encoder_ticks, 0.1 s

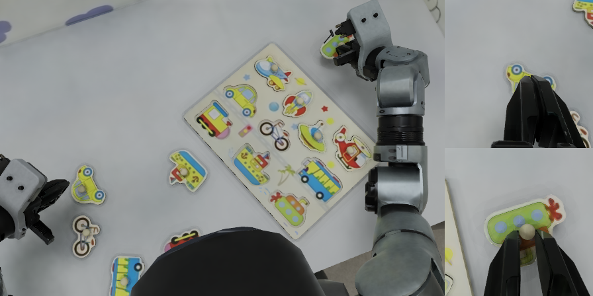R joints -44 -31 -22 23 -15 55 47, 369 -318 52, 67 4 -74, 7 -100 1, 11. L joints -19 55 9 -5 -9 36 -74, 280 211 82, 38 -60 -71, -85 -53 0, 0. Camera 107 3 712, 23 -8 -97, -32 -95 0
1546,1693,1794,2314,1877,2668,2587,11,1828,2675,2155,1989,1951,2455,1211,0

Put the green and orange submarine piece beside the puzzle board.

1517,1673,1746,2524,1889,2516,2534,0,1828,2675,2155,1989,1951,2455,1211,0
